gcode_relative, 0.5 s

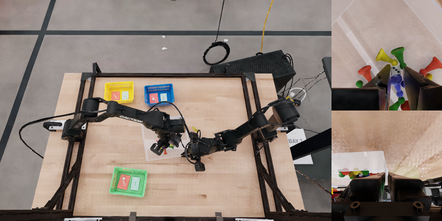R -96 -74 32, -12 77 -63, -99 -13 2, 2. L -36 -6 22, -16 -23 -96, -82 57 1, 10. Camera -315 5 1036, 41 1 -91, 1 -100 -1

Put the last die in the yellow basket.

T1 G91 G1 X0.0 Y0.0 Z0.0 A0.0 B0.0 C0.0 S0.0
T2 G91 G1 X3.6 Y6.6 Z21.1 A0.0 B0.0 C0.0 S0.0
